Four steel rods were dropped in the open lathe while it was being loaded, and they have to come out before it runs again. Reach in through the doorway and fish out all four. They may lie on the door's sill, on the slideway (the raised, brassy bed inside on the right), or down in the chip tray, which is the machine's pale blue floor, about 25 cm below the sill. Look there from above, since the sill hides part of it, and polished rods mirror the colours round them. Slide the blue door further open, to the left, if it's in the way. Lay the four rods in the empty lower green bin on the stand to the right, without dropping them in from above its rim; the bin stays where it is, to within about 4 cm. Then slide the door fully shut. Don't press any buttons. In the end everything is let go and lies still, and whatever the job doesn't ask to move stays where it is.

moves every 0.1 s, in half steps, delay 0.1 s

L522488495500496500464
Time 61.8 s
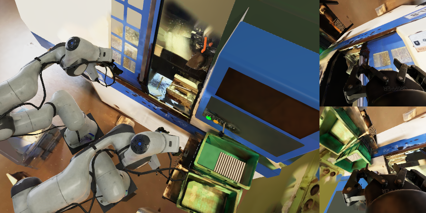C566 R520759318540588526443502582088e388714245 L445759426539588525443502582088e328714332

L543478487498492500464
L569464482498486502465
L591454476496484502483
L579462481496488502500
L585464483494488502500
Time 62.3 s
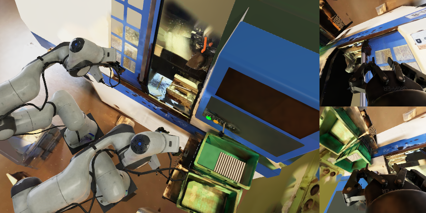C566 R520759318540588526443502582088e388714245 L452754423537588529438500578052e332710333

L587462481492486500500
L571468484494490498500
L577464479494488500500
L583462477494486500500
L567468480494488500500
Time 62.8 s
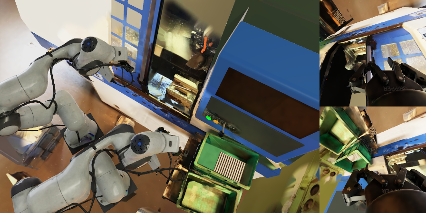C566 R520759318540588526443502582088e388714245 L464749421534589531432500574052e341703337

L573474482492488500500
L579482487492486500500
L572514502492488500500
L563546514494492500500
L545546517494494500500
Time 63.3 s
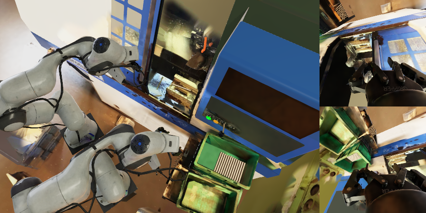C566 R520759318540588526443502582088e388714245 L476748419532589532428501570052e349697340

L535550520496496498500
L527548518
L521534511
L512522503
L508508500498496498460
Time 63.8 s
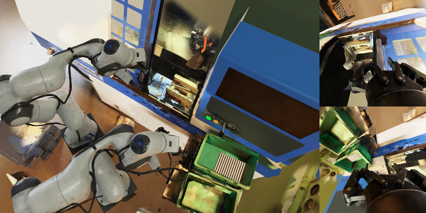C566 R520759318540588526443502582088e388714245 L480757423531590531428501570052e355694343

L506500498498496498460
L504498498500496498460
L504498498500496498466
L504496498500496498477
L504496498500496498477
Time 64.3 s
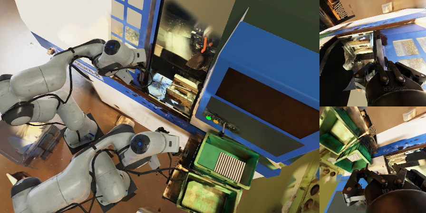C566 R520759318540588526443502582088e388714245 L480757423531590531428501569024e356694344

L504496498500496498477
L504496498
L504496498
L504496498
L504496498
R499518524502510508460 L489496509
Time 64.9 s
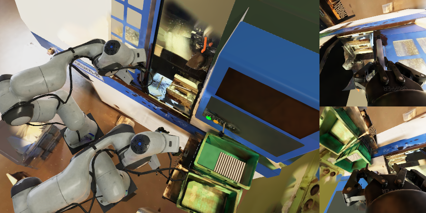C566 R520759318540588526443502582088e389714246 L480757423531590531427502569024e356694344

R501536548505520514460 L473496518
R500552570505528520460 L454496531
R501560590505532524464 L436496542
R505556586505528524479 L427496548
R505556588505528524488 L411496557
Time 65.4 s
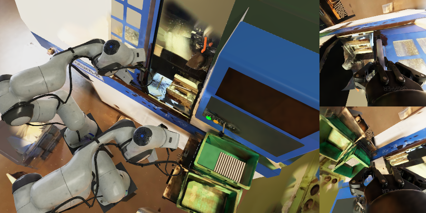C566 R519767327536591522456495589034e393708250 L479757424531590531427502568024e355694343

R507552590507530524500 L402496564
R507542584507528522500 L406496562
R505542588507530522500 L404496564
R503544590507532522500 L406496564
R505540584505530520500 L415498557
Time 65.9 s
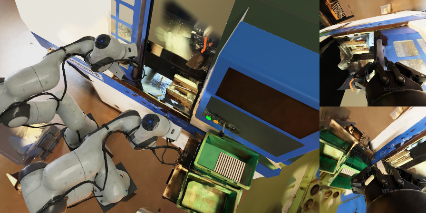C566 R519777339528594519473489596034e403699260 L468757431531590529426504568023e350696342

R505546588505532520500 L423498553
R507550590505534522500 L431498548
R509546582505532520500 L440496542
R511548583503532522500 L446498535
R511550587503534522500 L452496533
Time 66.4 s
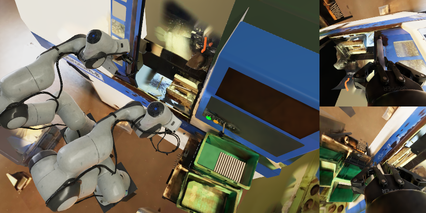C566 R518786351521597515493486599034e415692270 L460757436532590529426504567023e348698340

R511546581503532520500 L456498531506502502490
R511550587503534520500 L458498529506502502490
R511554589503534520500 L458498529506504502490
R513548583503532520500 L460498528506504502490
R515552585503534520500 L458498529506504502490
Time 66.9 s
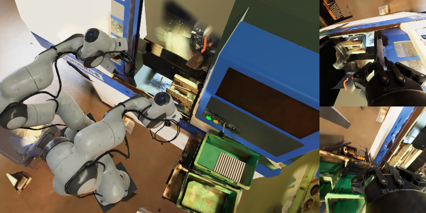C566 R518796364513599511514487598034e428689281 L458757437532590529426505567023e347699339

R517554587501536520500 L458498529506502504490
R517550581501532518500 L460498528506502504490
R519554583499532518500 L460498528506502504490
R525556583497532518500 L460498528506502504490
R525552575497530516500 L460498528506502504490
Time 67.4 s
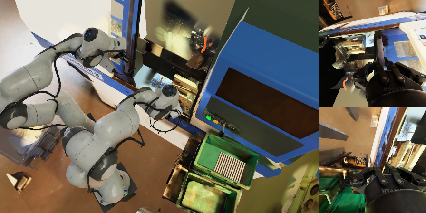C566 R519805376503599510536490593034e444689291 L457757438532590528426505567024e346699339

R527556579495532516500 L458498529506502504490
R529558578495532518500 L456498531506502504490
R524542561495524514500 L458498529506502504490
R517526543497514510500 L460498528508502504490
R510508525496506506500 L462498526508502504490
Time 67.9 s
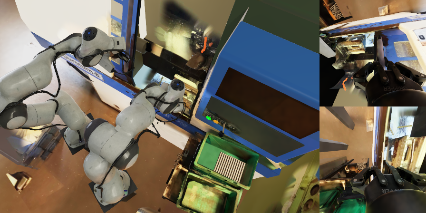C566 R522815387495600509551495586034e459693299 L456757439532590528426505567024e346699339

R503496512 L477498517508502504490
R500490506 L490498507508502504490
R500490504 L490498507508502504529
R500492502 L490498507508502504529
R498492502 L490498507508502504529
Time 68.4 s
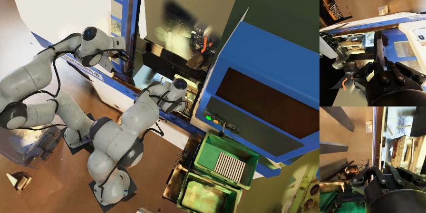C566 R523816389494599509552496585034e462694300 L456757439532590529426505567033e346699339

R498492502 L490498507506502504518
R498492502 L492500504504502502506
R498492502 L492500500
R498492502 L494500500
R500494502 L494500500
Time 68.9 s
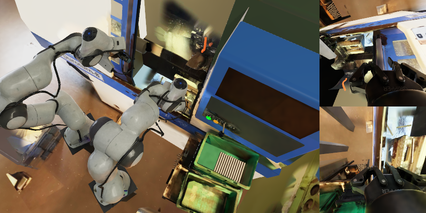C566 R523815389494600508552496585034e462694300 L456757440531590530427503568052e346699339

R500494502 L494500500
L494500500
L494500500
L494500498
L485474489
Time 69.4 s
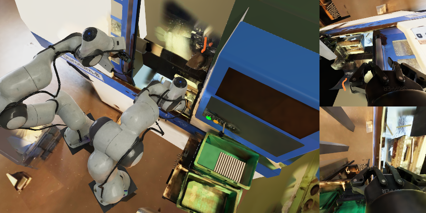C566 R523815389494600507552497585034e462694300 L455757440531590531427502568052e346699339

L477450481
L473440478
L470432474500502500536
L472438474500502500536
L478446475498502502535
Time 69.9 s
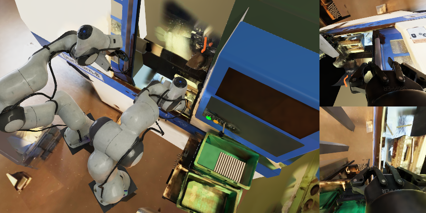C566 R523815389494600507552497585034e462694300 L452748438532589532426503568067e343702336

L483456479498502502521
L487464483498502502508
L491472485
L491476485
L491476485
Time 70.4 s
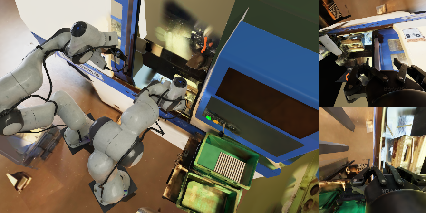C566 R523815389494600507552497585034e462694300 L450742436532589532426503567088e341704334

L491476485
L491474485
L493480486
L495486486
L497492488
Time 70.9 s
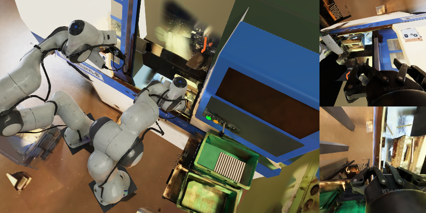C566 R523815389494600507552497585034e462694300 L449739435532589532426502567088e340704334

L497494488
L497494490
L497494490
L497494490
L497494490
L497494490
L499494490
L500494492
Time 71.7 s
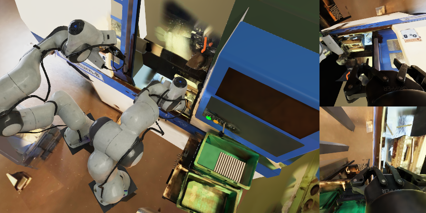C566 R523815389494600507552497585034e462694300 L448739434531589532426502567088e340704334

L502498494
L502500496
L502500496
L502500496
L502500496
L502500496
L502500496
L504500496
L504500496
L504500496
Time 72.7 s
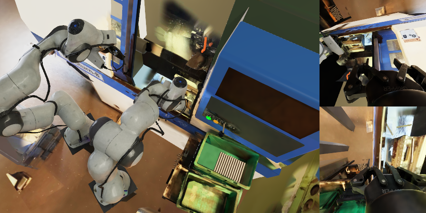C566 R523815389495600507552497585034e463694301 L448739434531590531427502568088e340704334

L504500496
L504500496
L504500496
L504500496
R496518506 L504500496
R495534512 L502500496
R493546512 L502500498
R495556512
R499554512
R502546508
R504536506
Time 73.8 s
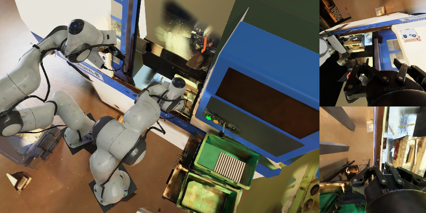C566 R521821390494600506552498585034e465696302 L448739434531590531427502568088e340704334

R504528506
R504524504
R504524504
R504522504
R504520504
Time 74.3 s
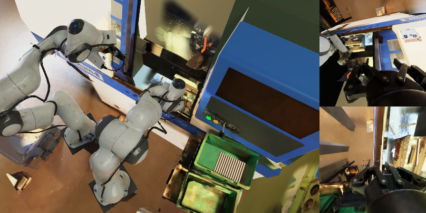C566 R521823390494600506552498585034e467697303 L449739433532590531427502568088e340704334

R504518502502502498466
R504516502502502498466
R504514502502500498467
R504512500502500498484
R504510500502500498489
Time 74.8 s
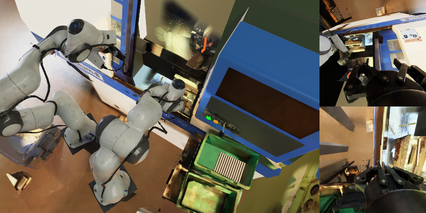C566 R521824391494600506553498585011e467697303 L449739433532590531427502568088e340704334

R504510500502500498489
R504510500502500498489
R504510500
R502510498
R500510496
R500510496
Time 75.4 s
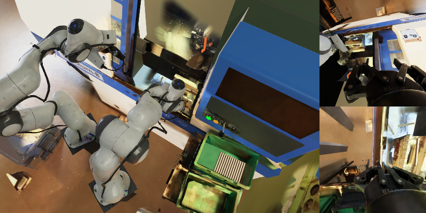C566 R522824391495600507553497585011e466696303 L448739433532590531427503568088e340704334

R497486486
R497460476500498500490
R488436439500492498490
R482414399500486496490
R475416387500486496490
R473426391500488496490
R471444412502490496490
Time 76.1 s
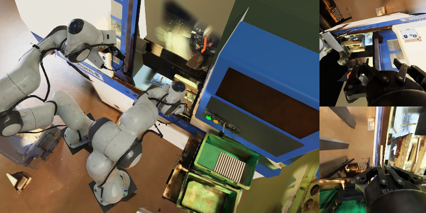C566 R522816380497600506548496588011e459693298 L448739433532590531427503568088e340704334

R472460432502492498490
R475470447502494500490
R482476459502494502490
R484476467504496502490
R486476469504496504490
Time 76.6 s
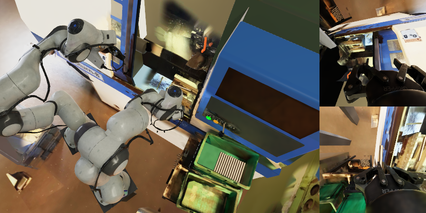C566 R520813372500600504545496589011e450690293 L448739433532590531427503568088e340704334

R486474469504496502490
R486472469504496502490
R486474475504496502490
R485474479504496502490
R485476485504498504490
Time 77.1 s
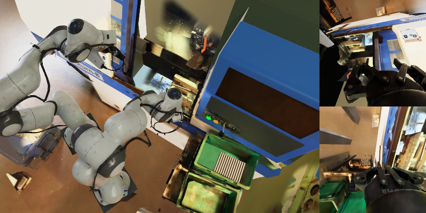C566 R520812369500600504543496590011e447689292 L448739433532590531427503568088e340704334

R487478487504498504490
R487478489504498504490
R487478489504498504490
R487478489504498504490
R487478489504498504490
R487478489504498504490
R487478489504498504490
R489480489
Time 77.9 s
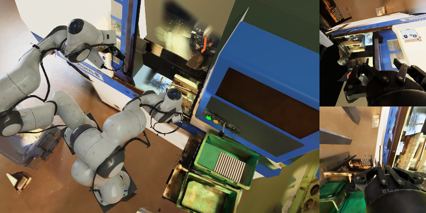C566 R519812369499600505543496590011e446689291 L448739433532590531427503568088e340704334

R491484490
R494492494
hold
R498504502
R500506504
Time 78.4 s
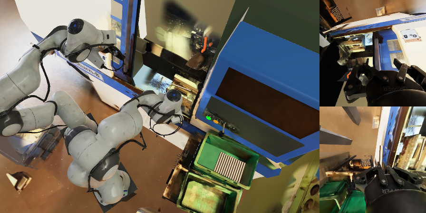C566 R518809367499600506543495590011e443688289 L448739433532590531427503568088e340704334

R500506506
R502506506
R502506506
R502504506
R502506506
R502506506
R502504506
R502504506
R502504506
R502504506
R501498478500496500490
R499490448500492498490
R497482420498488496490
R496478426498492496490
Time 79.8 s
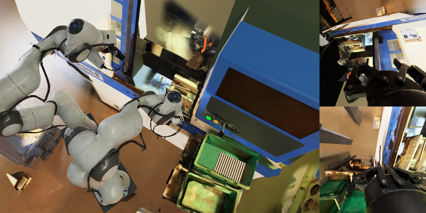C566 R519809363498600506539495592011e441688288 L448739433532590531427503568088e340704334

R495468418498492494490
R497462416498490494490
R498460406498488492490
R499466424500492494490
R503464424500492494490
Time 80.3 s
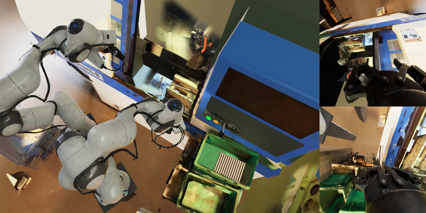C566 R519804348500600504533496594011e432688283 L448739433532590531427503568088e340704334

R507460423498490494490
R515456415496490494490
R514464429496492494490
R520462425494492494490
R523460420492490494490
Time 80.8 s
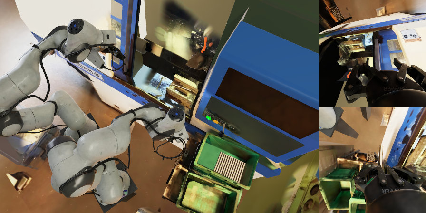C566 R521798337501600505528495596011e424689278 L448739433532590531427503568088e340704334

R531454410490490495490
R527462424492492494490
R531460422492492494490
R535458420490492495490
R543454411488490495490
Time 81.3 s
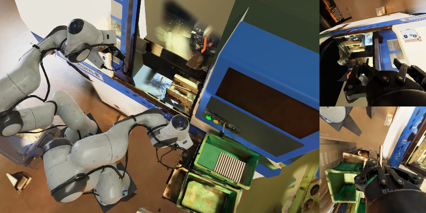C566 R525793324501600503523497597011e420690276 L448739433532590531427503568088e340704334

R538460428490494495490
R539462423490494497490
R541466417488494497490
R544468405488492499490
R539472421490494499490
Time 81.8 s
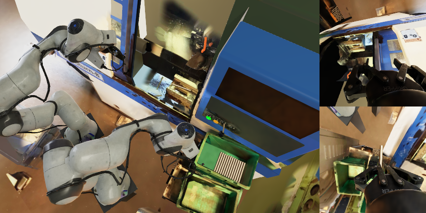C566 R530788311502600501519499598011e419690275 L448739433532590531427503568088e340704334

R539480417490496499490
R541488413488496499490
R544494403486496501490
R539496419488496501490
R543504417488496503490
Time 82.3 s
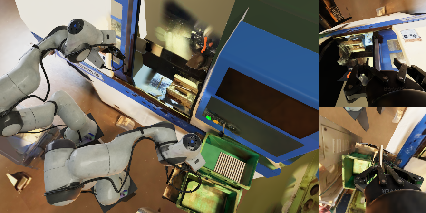C566 R535786297502600499516500599011e419690274 L448739433532590531427503568088e340704334

R549514415486494503490
R554522405486494505490
R551522421488496505490
R557530420488494505490
R563536418488490503490
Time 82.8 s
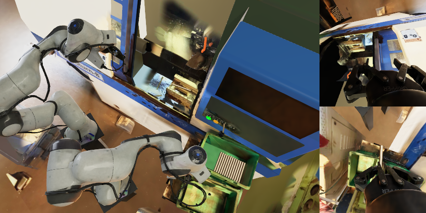C566 R538788285500600498513502599011e423689274 L448739433532590531427503568088e340704334

R569542410488488503490
R562536424488492503490
R566542426488488505490
R570546426488484505490
R575554419488482505490
